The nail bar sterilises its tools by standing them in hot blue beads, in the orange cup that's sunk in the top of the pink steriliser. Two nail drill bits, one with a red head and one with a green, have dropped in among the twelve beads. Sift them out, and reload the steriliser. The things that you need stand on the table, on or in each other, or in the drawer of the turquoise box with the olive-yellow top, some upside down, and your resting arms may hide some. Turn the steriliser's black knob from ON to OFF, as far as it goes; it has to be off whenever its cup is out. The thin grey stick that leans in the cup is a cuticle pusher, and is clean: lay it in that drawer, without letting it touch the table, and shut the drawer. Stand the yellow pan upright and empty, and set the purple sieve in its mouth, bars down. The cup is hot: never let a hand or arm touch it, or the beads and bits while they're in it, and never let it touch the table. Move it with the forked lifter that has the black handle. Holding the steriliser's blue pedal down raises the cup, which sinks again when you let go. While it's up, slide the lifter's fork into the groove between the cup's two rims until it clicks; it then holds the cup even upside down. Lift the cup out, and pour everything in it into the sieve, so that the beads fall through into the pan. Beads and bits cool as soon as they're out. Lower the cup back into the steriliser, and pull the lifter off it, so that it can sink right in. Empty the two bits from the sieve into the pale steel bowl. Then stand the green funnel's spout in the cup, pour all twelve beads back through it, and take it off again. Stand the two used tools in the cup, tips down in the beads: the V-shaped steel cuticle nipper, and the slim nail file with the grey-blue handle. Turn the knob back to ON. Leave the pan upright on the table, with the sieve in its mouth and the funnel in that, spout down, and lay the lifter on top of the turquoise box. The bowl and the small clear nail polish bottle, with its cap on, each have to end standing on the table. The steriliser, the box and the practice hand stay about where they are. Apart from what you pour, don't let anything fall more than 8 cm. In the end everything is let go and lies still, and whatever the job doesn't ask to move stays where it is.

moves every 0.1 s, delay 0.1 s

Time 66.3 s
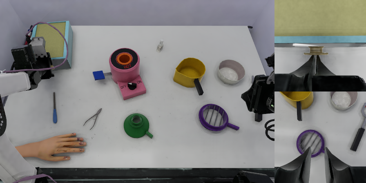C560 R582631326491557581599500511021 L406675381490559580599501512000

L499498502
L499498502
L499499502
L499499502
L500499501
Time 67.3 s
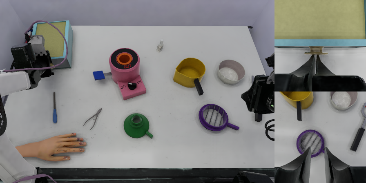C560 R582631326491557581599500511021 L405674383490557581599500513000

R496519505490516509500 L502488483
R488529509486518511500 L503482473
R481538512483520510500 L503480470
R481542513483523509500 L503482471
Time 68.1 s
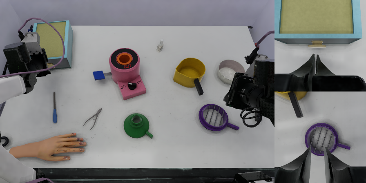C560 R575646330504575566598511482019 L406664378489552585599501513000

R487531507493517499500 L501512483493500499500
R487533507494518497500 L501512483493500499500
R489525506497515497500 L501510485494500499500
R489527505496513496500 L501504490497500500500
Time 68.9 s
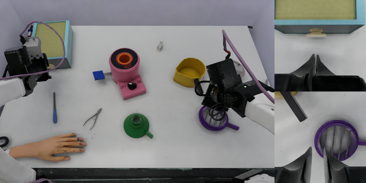C560 R565662334518582554593505463018 L407667374490557581599500513000

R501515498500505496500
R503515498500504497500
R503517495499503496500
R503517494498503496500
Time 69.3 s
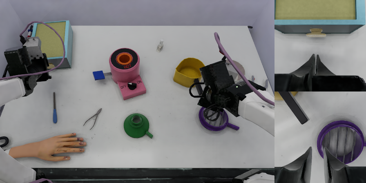C560 R564665335520582554591504459018 L407668374490557581599500513000

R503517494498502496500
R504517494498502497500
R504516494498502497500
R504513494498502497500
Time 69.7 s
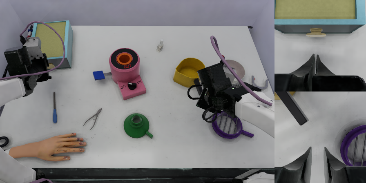C560 R564668335521582554591504459018 L407668374490557581599500513000

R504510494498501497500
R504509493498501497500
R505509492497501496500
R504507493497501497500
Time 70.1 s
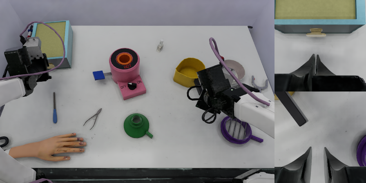C560 R564670335521582553591504458018 L407668374490557581599500513000

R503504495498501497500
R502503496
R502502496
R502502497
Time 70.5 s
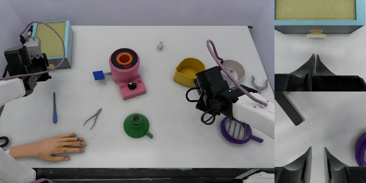C560 R564671335523582553591501458018 L407667374489557582599500513000

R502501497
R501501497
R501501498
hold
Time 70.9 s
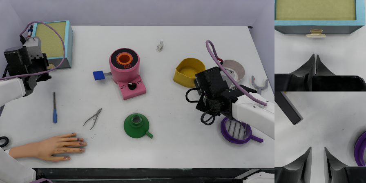C560 R565671334524582552590500457018 L407667374489557582599500512000

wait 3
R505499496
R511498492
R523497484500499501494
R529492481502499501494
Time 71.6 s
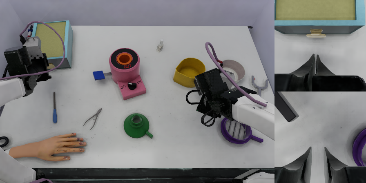C560 R566673332525583550590498457017 L407667374489557582599500512000

R527490483502498502500
R520493486501496502500
R515499488500495502500
R513502488499495502500
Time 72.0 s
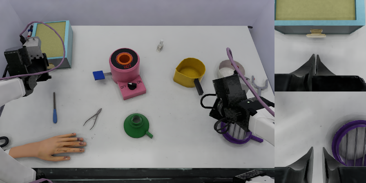C560 R576670327527581551589499455012 L407667374489557582599500512000

R510501490500495502500
R506498495501495502500
R503498498501496503500
R502499498501496503500
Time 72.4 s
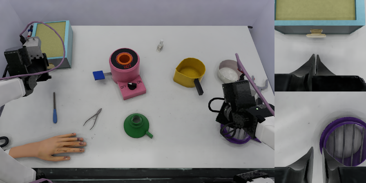C560 R580672323527582550590498456012 L407667374489557582599500512000

R503499498502496503500
R503499497502496503500
R503498499502497503500
R501497502503497503500
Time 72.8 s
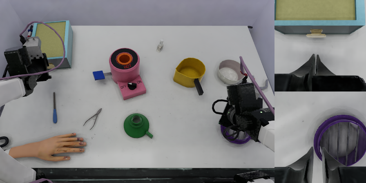C560 R582673321526583550590498456012 L407667374489557582599500512000

R499497503502497502500
R497497503503497502500
R497496505503497503500
R497496505503497503500
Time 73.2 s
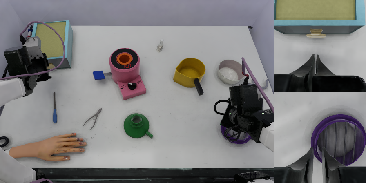C560 R583673320526583549590497456012 L407667374489557582599500512000

R497496505503497503500
R497496505503498502500
R497497505503498502500
R498498504
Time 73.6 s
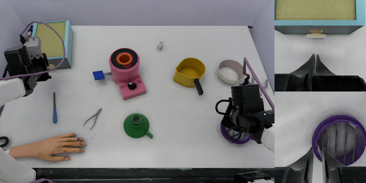C560 R583672320524583551591499458012 L407667374489557582599500512000

R499499503
hold
hold
hold
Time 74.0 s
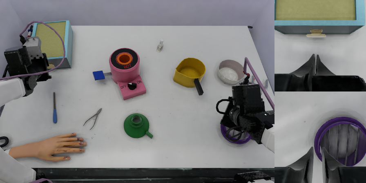C560 R582672321522582552591501459012 L407667374489557582599500512000

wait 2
R501501499
R501502499
R501504499
R501505500
R501506501
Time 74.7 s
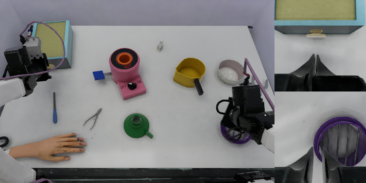C560 R582673321522582552591501459012 L407667374489557582599500512000

R500507501500501499500
R500509501
R500510501
R501509501
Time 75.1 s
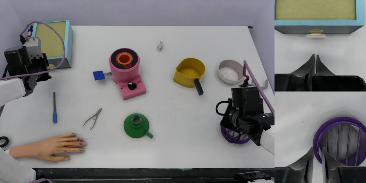C560 R583675321523582552591501459012 L407667374489557582599500512000

R501507502
R500504502
R500502502
hold
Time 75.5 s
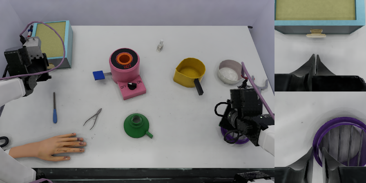C560 R583676321523582552591501459012 L407667374489557582599500512000

R501502500
R501502500
hold
hold
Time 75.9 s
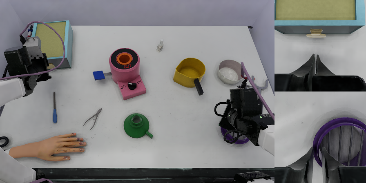C560 R583677321523582552591501459012 L407667374489557582599500512000

hold
hold
hold
hold
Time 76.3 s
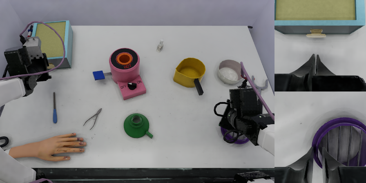C560 R583677321524582552591500458012 L407667374489557582599500512000

hold
hold
R500500500500500500487
R500500500500499500487
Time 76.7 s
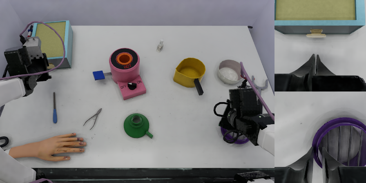C560 R583677321524582552591500458009 L407667374489557582599500512000

R500500500500500500494
hold
hold
hold
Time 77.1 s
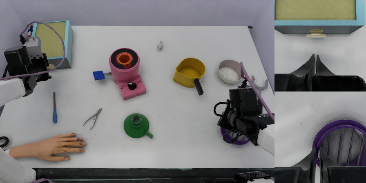C560 R583677321524582552591500458004 L407667374489557582599500512000

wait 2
R500495500
R500489500
R500480499
R500470499
R499471502
R499478503
R500489499
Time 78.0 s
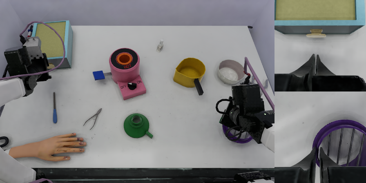C560 R583671321524582552591500458004 L407667374489557582599500512000

R500493498
R500492500
R500491502
R500491503
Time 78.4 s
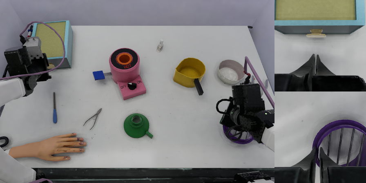C560 R583671320524583550591499458004 L407667374489557582599500512000

R500492503
R500496502
hold
hold
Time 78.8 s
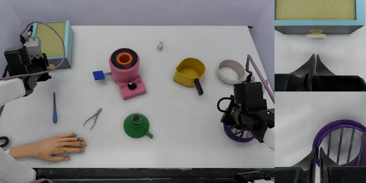C560 R583669321524582552591500458004 L407667374489557582599500512000

hold
R494501496496502505497 L502497500502498498514
R488501493492505509497 L505494499504495496505
R478495497489509515497 L514490494507493493506
R470491502487511519497 L523484489510492491500
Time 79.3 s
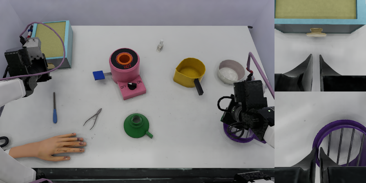C560 R582668321523584549590502455004 L407669373489557581599499514006

R465487506485512522497 L533474485513492489506
R462485506484513524497 L537464485517492488505
R471492499487510519497 L525465493515493490500
R470493497486510519497 L524469492515493489500
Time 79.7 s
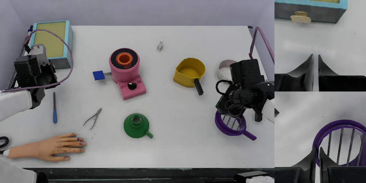C560 R574662327512591539583512446004 L417667366489553584598490518005

R468491497484511520497 L526472490514493487500
R473493498486509517497 L522479489511494489500
R470490502486509519497 L527474489513495487507
R468489498485510520497 L527471489514495486507
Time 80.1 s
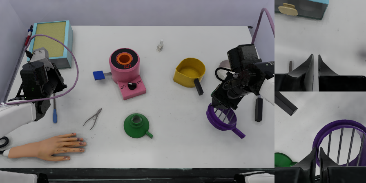C560 R567658330502595531576518438004 L425664362490548587596482521005

R473491498487509517497 L522477490512495488505
R470489501486510519497 L527475488512497486500
R468487500484511521497 L528473488513496484500
R473490499486509518497 L521478489511497487500
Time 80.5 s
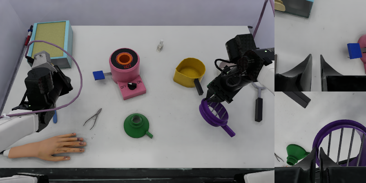C560 R560653333490597523567524430004 L433659358493541591593469521012

R470488501485510519497 L526475487512498485507
R469486500484511521497 L527474487513498483507
R473487500486510518497 L521479489510497486506
R470486502485510520497 L527476487511499483500
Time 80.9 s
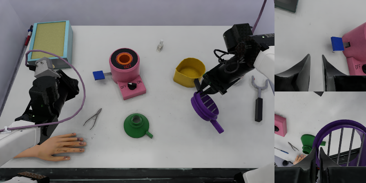C560 R553648337477596517557527422004 L442656353498534594589457517018

R468484501483511521497 L527474487511499481500
R473486501485509519497 L521479488509499484500
R470485503484510520497 L526476486510500482507
R468483502483511522497 L527475486510500480507
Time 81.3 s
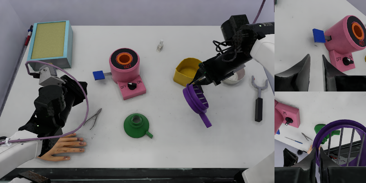C560 R546644341465593512546528416004 L451652348504527596582445512020

R472485501485510519497 L521479488509500483505
R469483503484510521497 L525477486509502480500
R466480504483511523497 L526474485509501478500
R470483503485509520497 L521478487508501481500
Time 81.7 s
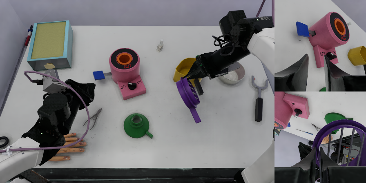C560 R541640344456589509536527411004 L458649345510521597575434507025

R467481505484510522497 L526475485508503479507
R465478506483510524497 L525474485508502476507
R470481505485508521497 L520477487506502480505
R469481506485508522497 L526475484506504478500
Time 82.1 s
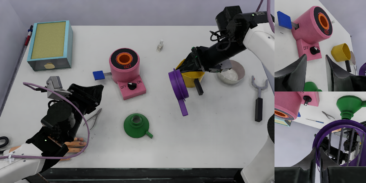C560 R533635349442581506522523405004 L468645339518513597562421499031

R469480507485508522497 L525473484506504475500
R473482506488507519497 L519477487505502479500
R476484505490505517497 L524478483504505477507
R479487502490503515497 L525477483503505475507
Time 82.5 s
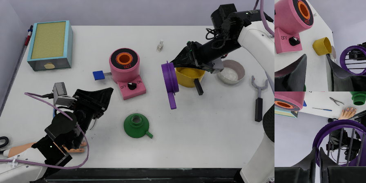C560 R527631351433574504512517402004 L476640334526505596546412493032

R483490501491502513497 L520482486502504479505
R486492500493501512497 L525481484501505477500
R489494499494500510497 L525479483500505474500
R491494498495500509497 L532481479499507474507
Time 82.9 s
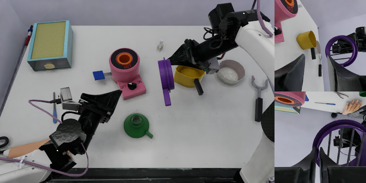C560 R525630352429571504509514401004 L484637329532499595529405490038

R492495497495499508497 L534483478498509475507
R492495497495499508497 L524483485499506479505
R492496497495499507497 L519480489499504480500
R494497497496499506497 L517478490499503481500
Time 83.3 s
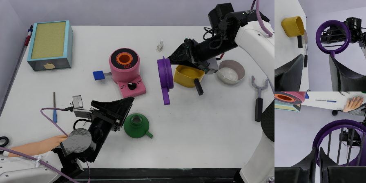C560 R524629352427569503508512401004 L494637323540497592512401491044

R496497497498499504497 L518477490499503482500
R498497498 L517478492500503484500
R499499498 L514478495500502485500
L510481497500502488500
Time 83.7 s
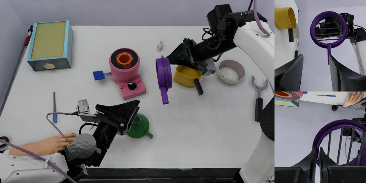C560 R522628352424565501508510401004 L499635319542494590501400493044

L510481497500502489505
L510482497500502490505
L512484496500502491500
L513486496500503492500
